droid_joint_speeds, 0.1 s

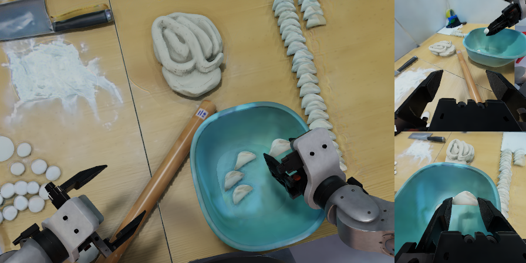R joints 13 -92 34 -51 72 -9 -34, 204 -154 102, 74 25 -62, 27 -96 -7, 45. L joints -36 105 -76 -36 -51 -24 -9, 198 96 141, 45 -78 -44, -89 -45 -11, 82. Camera 114 5 723, 24 -6 -97, -26 -97 0

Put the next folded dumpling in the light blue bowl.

[-0.31, 0.26, 0.10, 0.08, 0.09, 0.44, -0.01, 0.47, 0.00, 0.00, 0.00, 0.00, 0.00, 0.00, 0.00, 0.00]
